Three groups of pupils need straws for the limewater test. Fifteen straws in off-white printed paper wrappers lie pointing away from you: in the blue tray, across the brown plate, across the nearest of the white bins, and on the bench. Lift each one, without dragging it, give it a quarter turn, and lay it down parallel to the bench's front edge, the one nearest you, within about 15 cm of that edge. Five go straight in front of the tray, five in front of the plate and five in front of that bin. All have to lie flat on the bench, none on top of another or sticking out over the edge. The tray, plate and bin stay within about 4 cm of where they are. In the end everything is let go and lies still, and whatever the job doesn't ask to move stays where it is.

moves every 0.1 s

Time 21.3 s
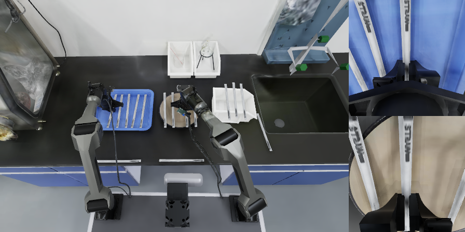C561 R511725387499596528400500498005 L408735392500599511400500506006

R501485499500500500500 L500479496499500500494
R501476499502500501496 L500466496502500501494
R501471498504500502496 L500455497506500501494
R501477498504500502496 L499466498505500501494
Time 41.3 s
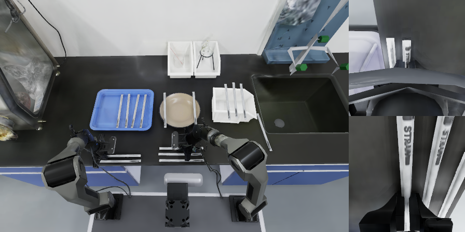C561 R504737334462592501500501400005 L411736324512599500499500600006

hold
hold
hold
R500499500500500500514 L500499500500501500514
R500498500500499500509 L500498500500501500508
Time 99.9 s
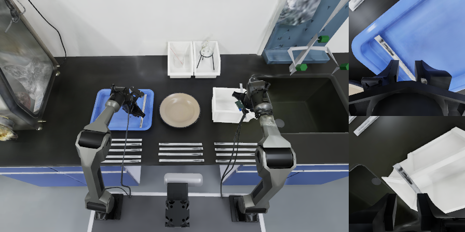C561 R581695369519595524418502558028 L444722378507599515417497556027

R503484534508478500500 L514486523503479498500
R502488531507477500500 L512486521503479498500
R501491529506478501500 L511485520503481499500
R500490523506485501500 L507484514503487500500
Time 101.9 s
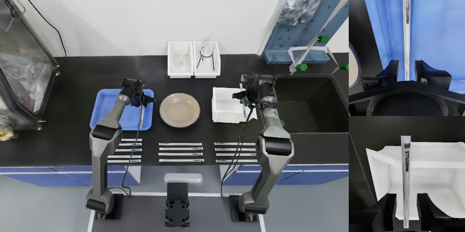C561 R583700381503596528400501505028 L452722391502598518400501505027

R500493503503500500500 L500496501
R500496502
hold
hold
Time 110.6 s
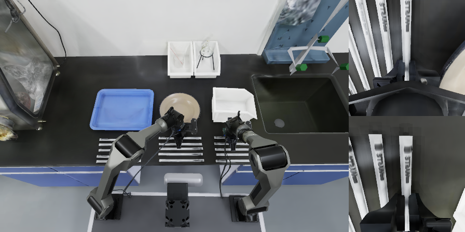C561 R568736349517597515499485599004 L504737349512599500499501600006

R500502499
R500502499
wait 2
R500500499499500500514 L500499500500500500514
R500499499499500500510 L500498500500500501508
R500493499500500500506 L497491499501498500505
R500486499500499500500 L494483497500497500500
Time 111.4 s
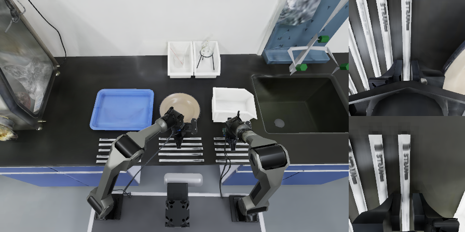C561 R567736349517597515499485599014 L504736348513599500499500600015

R502483497500497499500 L481481493500494500500
R505481494499495499500 L468483490500493500500
R506481494500494499500 L464487489500492500500
R508483492500494499526 L462490491501491499525
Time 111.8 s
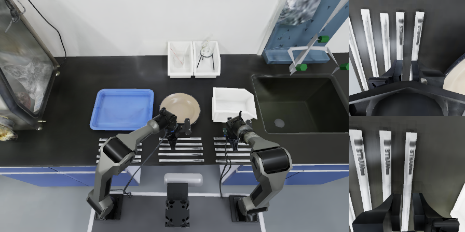C561 R568733348517597516492486599021 L495730344512599500493500600020

R509485491499494498526 L462490491501491499525
R509485491499494498513 L460491490501491499513
R507488493500496499500 L473495494501494499500
R508488493500496499500 L473495494501494499500
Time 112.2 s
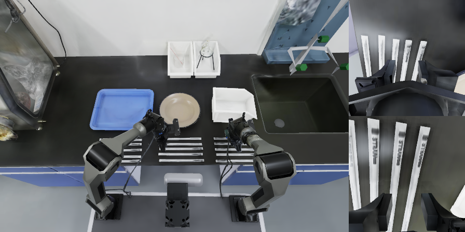C561 R570731346517597516485487598040 L484727341513599503486499599038

R508488493500496499500 L469495492500494499500
R509487492500495499500 L462494489500493499500
R507488494500497499500 L472497494500495500500
R507488493499496499500 L472498494500495500500
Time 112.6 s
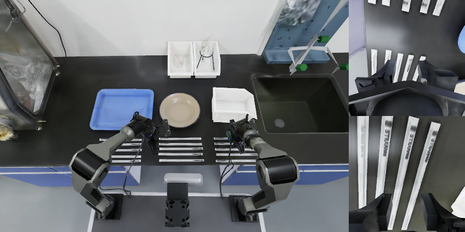C561 R572729343517597517479487597040 L473723337515599505479498598038

R508488493499495499500 L468497492500494500500
R510487491499494499500 L461496489499493500500
R507490493500497499500 L473499493499495500500
R507490493500496499500 L473499492498495500500
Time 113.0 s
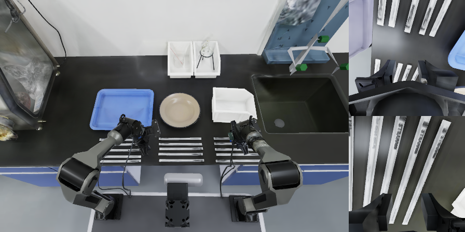C561 R573727341517597517473488595040 L464720335515599507473497596038

R508489493500496499500 L468499489498494500500
R509487492500494498500 L462498487497493500500
R510487490499493498500 L460498485497493501500
R510487489499493498500 L460498484496492501500
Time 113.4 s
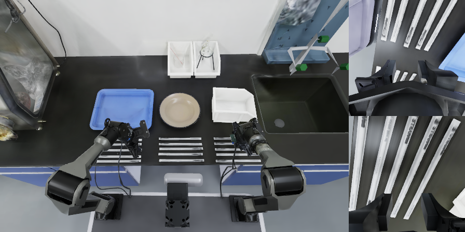C561 R575725339517597518466489593040 L453716332516598511466495594038

R509488491499494499500 L466500485496493500500
R509487491499493499500 L465500485496493500500
R510487489499492499500 L463499485496492499500
R509489491499494499500 L472502488495494500500
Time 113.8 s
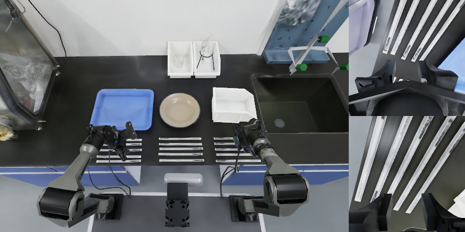C561 R578722335517597518457491590040 L439712328516598514457494590038

R509489490499494498500 L473502488495493499500
R510487490499493498500 L470502486494492499500
R512486488499491498500 L466501485495490498500
R512485487499490498500 L467502485495490498500
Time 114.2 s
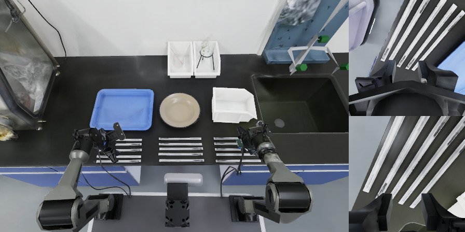C561 R582719331517597518448493585040 L429709325515597517448493585038

R512486487499490498500 L470503485494490497500
R511486487498490498500 L472503487494490497500
R511487487498490498500 L475503488495490496500
R512487486498489499500 L477504489495490496500
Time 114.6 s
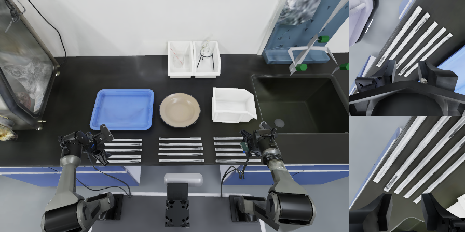C561 R585715327517597519439495579040 L420708321514597519439493579038

R512488486499489499500 L479505489495490495500
R511488487499489499500 L480506490495489495500
R511489487499490498500 L482506491495489494500
R510490488499490498500 L485506492495490494500
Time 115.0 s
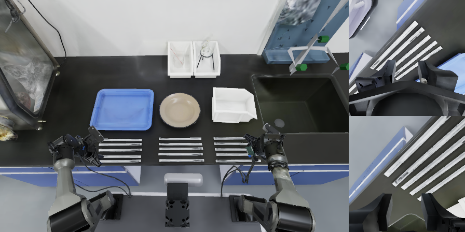C561 R589712323516597520430497571040 L412706319512597522430493571038

R507492492499493499500 L491507494495493495500
R506494493499494500500 L493507495495494495500
R506494494499495500500 L493507496496494494500
R506494495499495500500 L493507496496494494500
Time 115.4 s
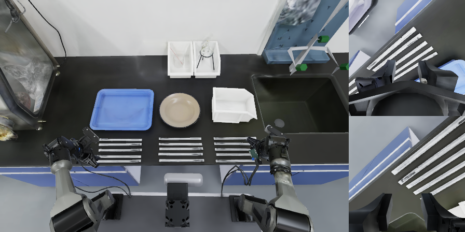C561 R591710319516597519423500564040 L408706317511597523424494564038

R504495497500496500500 L496507497496495494500
R503496497500496500500 L497507497496495494500
R504496497500495500500 L496507497496495494500
R505496495500495500500 L495507497496494494500
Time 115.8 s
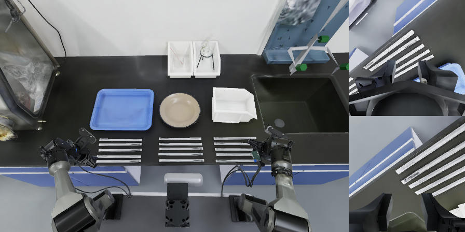C561 R593709318516597520420501560040 L406706316511596524421494561038

R503497497500496501500 L497507498496495494500
R501497499 L499508499496497494500
R500498501 L501508500496498494500
R500498502 L502508500496499495500
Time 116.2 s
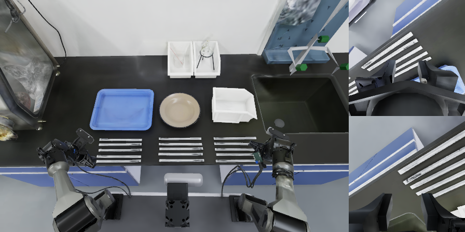C561 R594709316515597520417502556040 L404706316511596525418494558039

R500498502 L503508500496499495500
R499498502 L503508500495499495500
R499498502 L502507500496499495500
R500498502 L502505500497499496500
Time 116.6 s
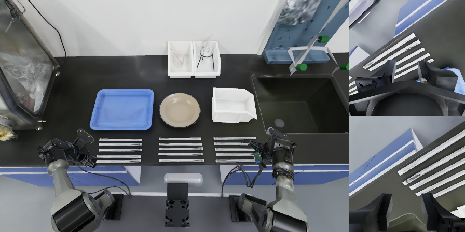C561 R593709316514597520418501557040 L405707316514597522418499557039

R501498502
R501498502
R500498502
hold
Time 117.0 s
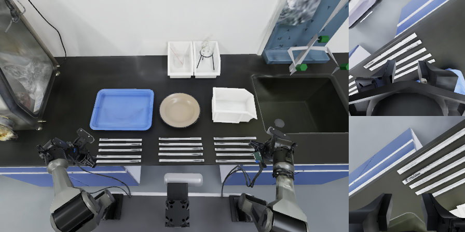C561 R594708316514597520418500557040 L405707316515597521418500557039

hold
hold
hold
hold
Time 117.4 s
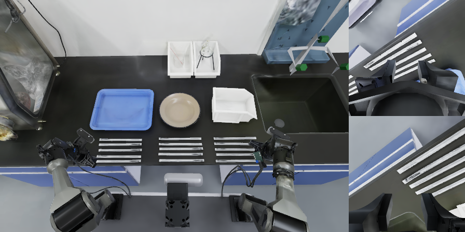C561 R594708316514597520418500557040 L405707316515597521418500557039

hold
hold
hold
hold
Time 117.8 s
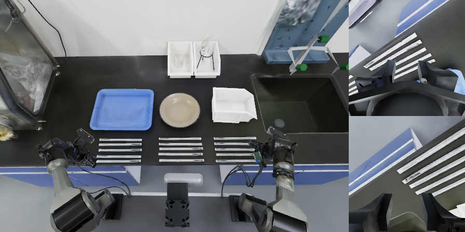C561 R594708316514597521418500557040 L405707316515597521418500557039

hold
hold
hold
hold
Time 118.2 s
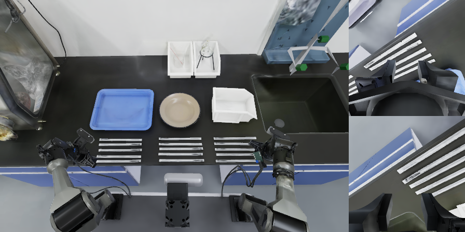C561 R594708316514597521418500557040 L405707316515597521418500557039

done
